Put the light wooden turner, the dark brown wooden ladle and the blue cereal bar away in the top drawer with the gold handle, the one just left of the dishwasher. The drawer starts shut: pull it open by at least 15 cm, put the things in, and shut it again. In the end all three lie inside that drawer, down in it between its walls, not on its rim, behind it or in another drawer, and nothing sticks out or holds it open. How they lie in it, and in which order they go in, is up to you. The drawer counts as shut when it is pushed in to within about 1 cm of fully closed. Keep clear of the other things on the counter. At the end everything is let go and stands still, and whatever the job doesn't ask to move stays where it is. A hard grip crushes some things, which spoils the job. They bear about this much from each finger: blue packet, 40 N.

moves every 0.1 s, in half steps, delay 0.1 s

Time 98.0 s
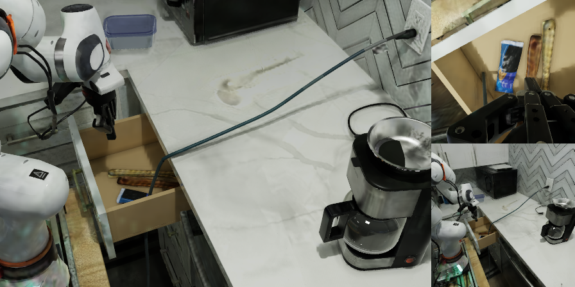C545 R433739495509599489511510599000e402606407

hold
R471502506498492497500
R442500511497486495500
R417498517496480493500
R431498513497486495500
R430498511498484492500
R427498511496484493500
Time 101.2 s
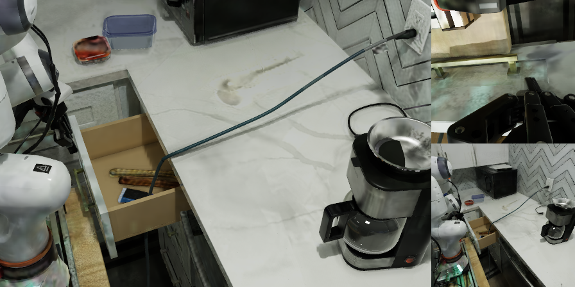C545 R404762506526595486483519597000e401611440

R599504549505480485500
R608504552507476480500
R599504549506480478500
R596502548505480476500
R593502547504478475500
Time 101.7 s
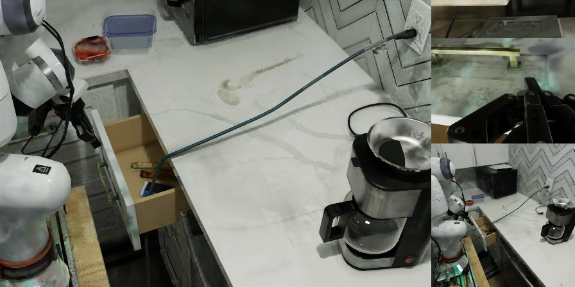C545 R420763512540591492473520594000e403612444

R583502542502480476500
R586500542501480474500
R589500545500480472500
R584500543499482475500
R578500542498484478500
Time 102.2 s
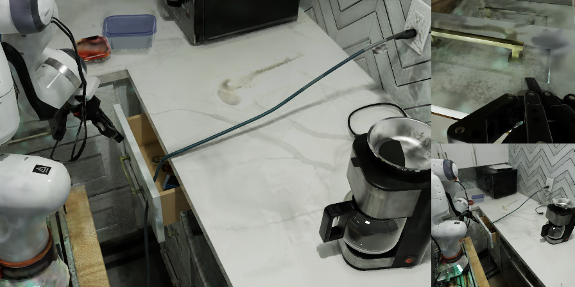C545 R435763519556583499464526590000e405615449

R569498538499488482500
R555500530499490487500
R542500524498494492500
R535502519498494497500
R522502513
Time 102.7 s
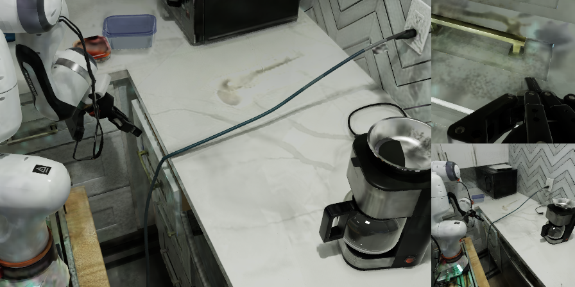C545 R446763524565576502462530587000e407617454

R522502510
R521502508
R522502510
R524502509
R525502511
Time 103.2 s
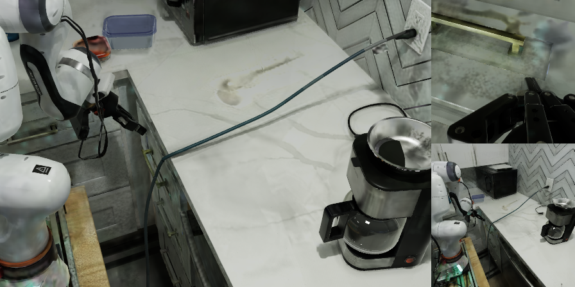C545 R449763526566575502462531587000e407618455

R528502511
R524502509
R518502508498496504500
R512502505498496504500
R506502503498494504500
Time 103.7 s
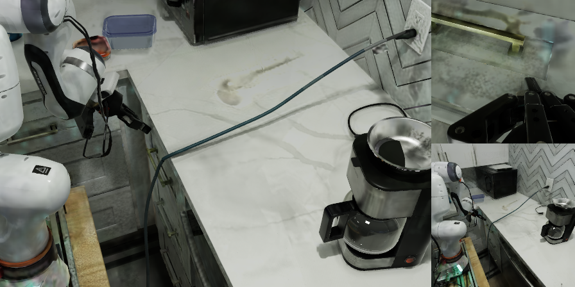C545 R452763527567574502463531588000e408619456

R505502501498494504500
R505502501497494506500
R503502501497496506500
R503502501499498505500
hold
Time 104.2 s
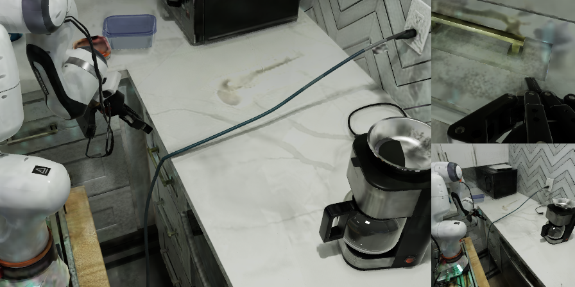C545 R453763527566575502461531587000e409619456

hold
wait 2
R481486491
R459472482
R440460473
R421450461
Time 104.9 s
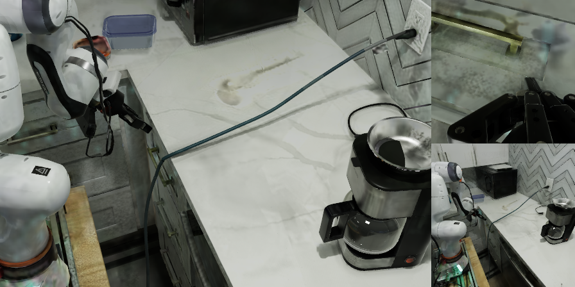C545 R452763528565576503460530587000e408618455

R420432452497502499540
R424418447497502499540
R429406447497502499540
R434400444499502498540
R449424449499502498540
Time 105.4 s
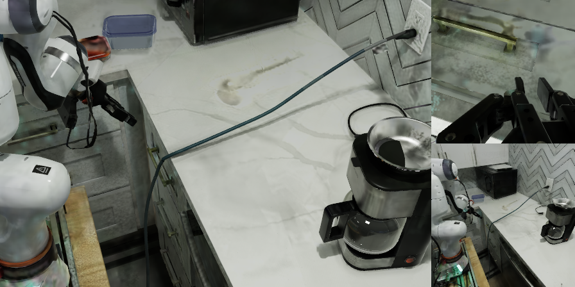C545 R441752526565576504460530587027e405613446

R463452452497502499540
R475478457497502499540
R482494462496504500537
R482498466496504500527
R482498469496504500518
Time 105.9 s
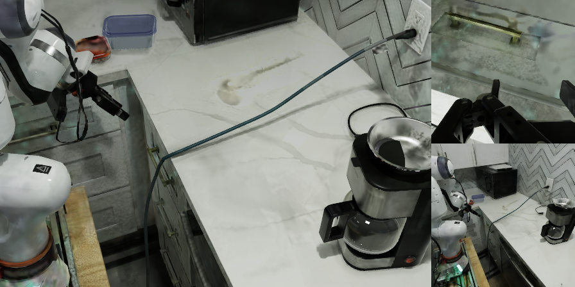C545 R438745524565576505460529587074e403610438

R483496475497502499508
R487494482
R494494490
R500496496
hold
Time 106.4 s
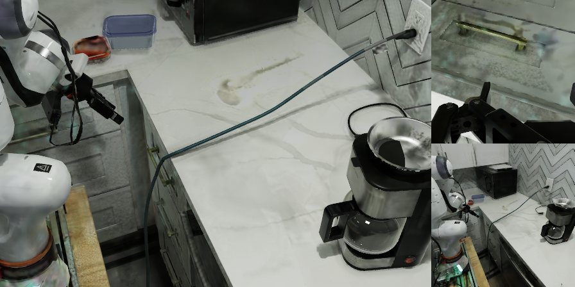C545 R435744520565576503460531586088e402609436

hold
R502502503
R502502503
R502502503
R502502503
R502502503
R502502503
R502502503
R502502503
R502502503
R502502503
R502502503
R500502504
R499502503
R499504503
R499504503
R499504503
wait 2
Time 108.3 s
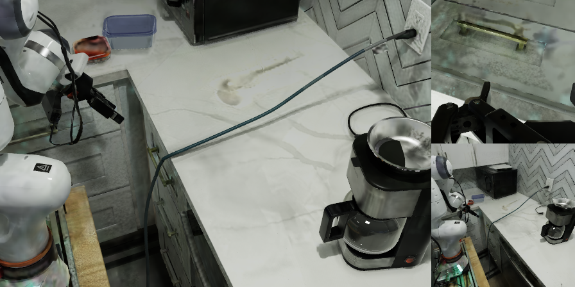C545 R436744520565576503461531587088e402609436

hold
hold
hold
hold
hold
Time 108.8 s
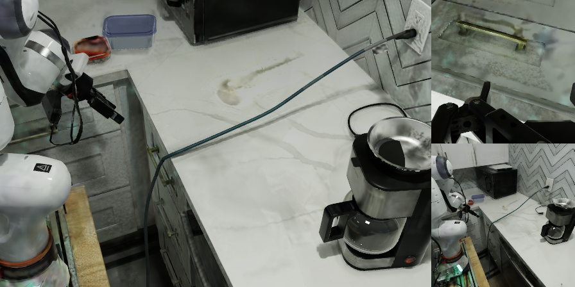C545 R436744520565576502461531587088e402609436

hold
hold
hold
hold
hold
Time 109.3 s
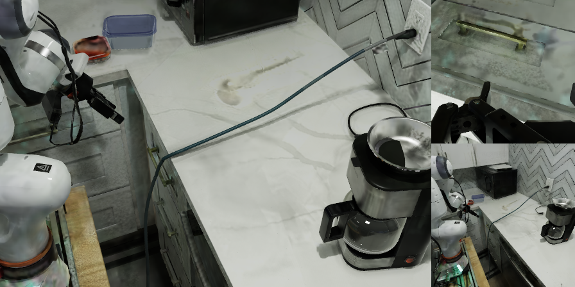C545 R436744520565576502461531587088e402609436

hold
hold
hold
hold
hold
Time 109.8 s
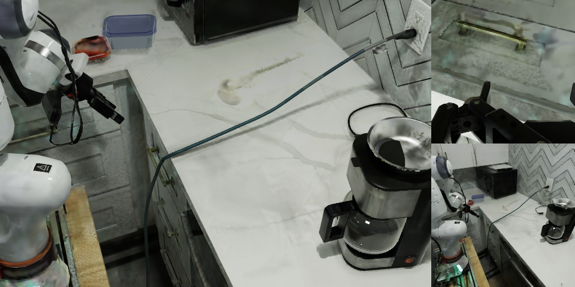C545 R436744520565576502461531587088e402609436

done
